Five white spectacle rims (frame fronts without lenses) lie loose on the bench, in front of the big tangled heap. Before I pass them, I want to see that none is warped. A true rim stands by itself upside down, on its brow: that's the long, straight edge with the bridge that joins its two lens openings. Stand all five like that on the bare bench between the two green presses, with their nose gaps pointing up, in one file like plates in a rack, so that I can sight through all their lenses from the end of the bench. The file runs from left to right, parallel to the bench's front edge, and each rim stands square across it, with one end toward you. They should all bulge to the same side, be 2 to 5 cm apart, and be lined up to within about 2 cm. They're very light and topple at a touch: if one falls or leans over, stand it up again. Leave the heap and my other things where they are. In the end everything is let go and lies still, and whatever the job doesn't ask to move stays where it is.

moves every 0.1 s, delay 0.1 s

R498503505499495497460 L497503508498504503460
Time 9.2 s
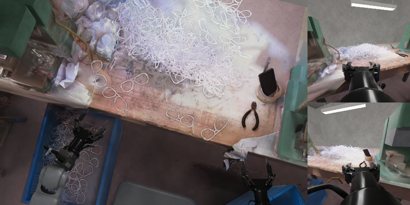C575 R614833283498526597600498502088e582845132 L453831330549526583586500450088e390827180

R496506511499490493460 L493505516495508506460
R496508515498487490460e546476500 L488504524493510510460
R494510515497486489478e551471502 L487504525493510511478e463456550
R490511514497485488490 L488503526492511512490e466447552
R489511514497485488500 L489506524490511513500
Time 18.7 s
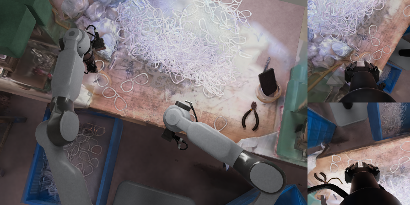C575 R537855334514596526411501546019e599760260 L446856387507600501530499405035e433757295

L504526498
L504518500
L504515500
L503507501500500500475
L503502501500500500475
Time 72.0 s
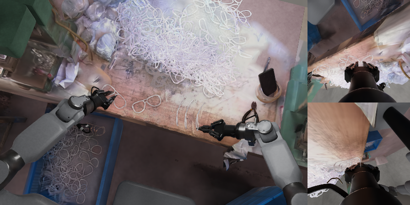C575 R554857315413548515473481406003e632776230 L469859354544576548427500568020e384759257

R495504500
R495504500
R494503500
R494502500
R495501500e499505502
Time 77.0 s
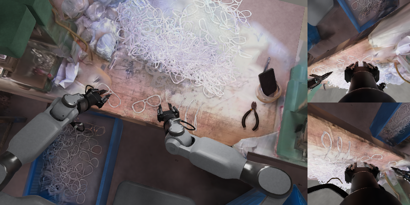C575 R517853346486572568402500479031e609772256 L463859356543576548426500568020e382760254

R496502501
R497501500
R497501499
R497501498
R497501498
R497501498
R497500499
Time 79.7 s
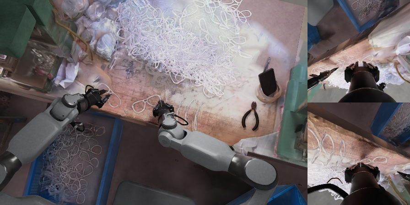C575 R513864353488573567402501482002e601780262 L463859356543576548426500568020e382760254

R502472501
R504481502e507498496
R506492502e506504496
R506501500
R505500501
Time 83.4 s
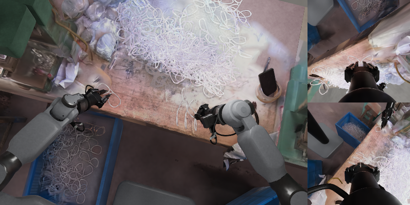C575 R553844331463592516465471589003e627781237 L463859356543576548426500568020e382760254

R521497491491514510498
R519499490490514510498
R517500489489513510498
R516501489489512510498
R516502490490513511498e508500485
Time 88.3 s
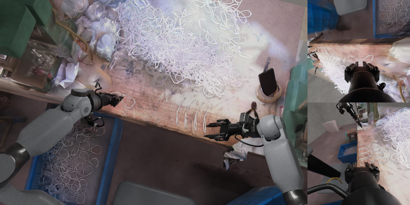C575 R567863317426568505524519595044e635790223 L477854350543583536411531534020e390752261

R520477491500501498540e507483486 L518497494487488495490
R515474483499501497540e508480480 L519496495487488495490e520484513
R504478473499500498532 L516498496487489495490e520485512
R496487466499500500513 L513499497488490496490
R495495470 L508500498492493498490
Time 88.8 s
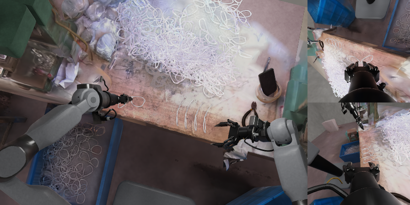C575 R574852310428570504525520595085e639783215 L489851347545586525412547502020e399745268

R493502471 L509501498492493498490
R490507468501500501500 L513500497489492496490
R492508472 L511500499491494497490
R491512474500501502500 L512500499490492497490
R490516474501501503500 L515500497486490496490
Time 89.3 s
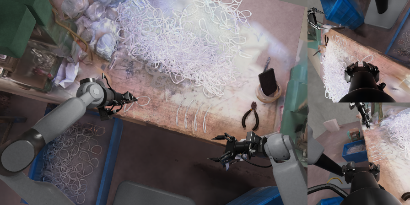C575 R570854296428569505525519595087e642783202 L494851345548586516416550481020e405743272

R495512480 L517501497485490495490
R498504492 L516502498486490495490
L516503498485490495490
L517502498485490495490e508512513
L517503499485490496490e506516513
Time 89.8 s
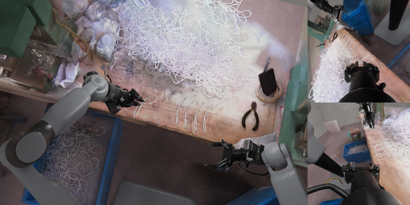C575 R568857291427568505524519595087e642784197 L503850343555584502427548452020e412743278

L518502499485490495490
L518503500485490495490
L518504500485491495490
L517505500484491495490e506520513
L517506500484490495490e504523512
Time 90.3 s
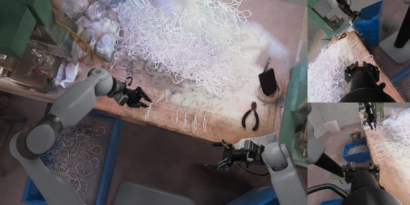C575 R568857291426567506525519595087e642784197 L513851343563577489442537428020e416750285

L518505501484490495490
L517506501484491495490
L518506501485491495490
L517507501484491495490
L517507500484491495490
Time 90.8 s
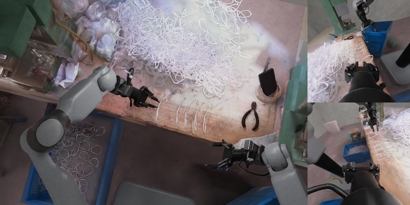C575 R568857290426567506525519595087e642784197 L521853343572567480457520412020e419759290

L517508501484491495490
L516511500487493495490
L513514501491495496490
L507510500495497498490
L504509500
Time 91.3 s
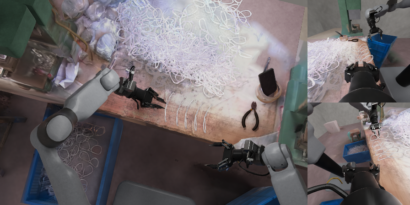C575 R568857290426567506525519595087e642784197 L529858344581554475471500404020e424769294

L505508501
L505509500
L504508500
L503505501
L503505500
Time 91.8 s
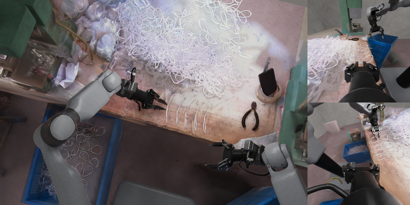C575 R568857290426567506525519595087e642784197 L530861343581553476472499404020e425772295

L503506501
L503507500
L502504500
hold
hold
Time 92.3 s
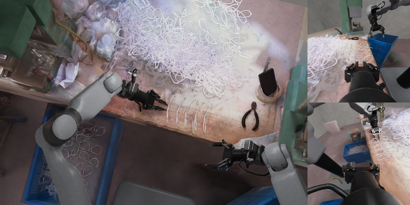C575 R568857290426567506525519595087e642784197 L531864343581553476472499404020e426773296

hold
hold
L501500501499500500540
L501501500499500500540
L500501500500500500531
L500500500500500500512
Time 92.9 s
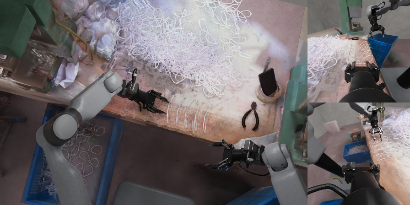C575 R568857290426567506525519595087e642784197 L531864343581553475472499404053e427773296

hold
hold
L494496502
L489493504
L482488508
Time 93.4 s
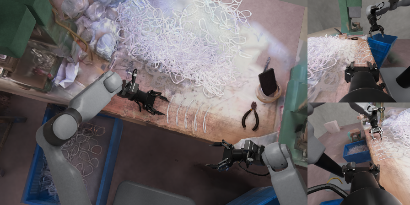C575 R568857290426567506525519595087e642784197 L530864343581553475471498404059e426773296

L478485509
L476477510500499500528
L475471510500499500528
L478468509501499500519
L481469507
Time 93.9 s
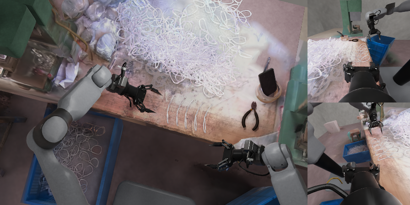C575 R568857290426567506525519595087e642784197 L520853346581553475471498404085e420769293

L490482503
L496495501
hold
hold
hold
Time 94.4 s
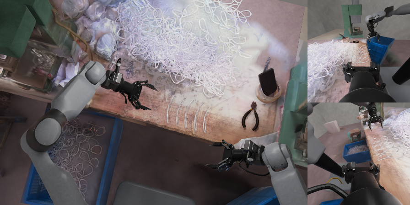C575 R568857290426567506525519595087e642784197 L516847348581553476472499404087e417766291

hold
hold
hold
hold
hold
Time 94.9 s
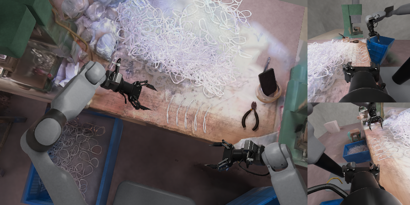C575 R568857290426567506525519595087e642784197 L516847348581553476472499404087e417766290

hold
hold
hold
hold
hold
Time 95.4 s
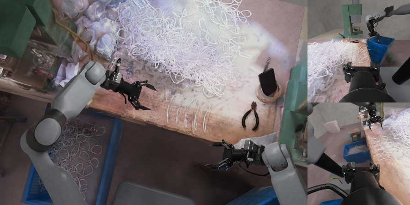C575 R568857290426567506525519595087e642784197 L516847348581553476472499404087e417766290

done
